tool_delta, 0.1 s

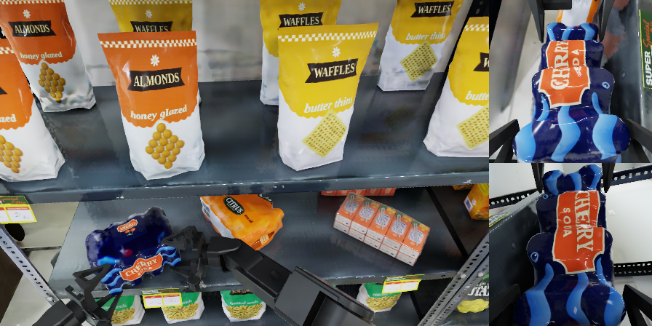R -207 792 512, -99 13 10, -11 -98 18, 92. L -340 791 437, 57 9 82, 9 98 -17, 92. Camera 869, -1 68 73, 100 2 0

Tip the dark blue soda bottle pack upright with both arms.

R500506501498500499468 L501498501500500501468
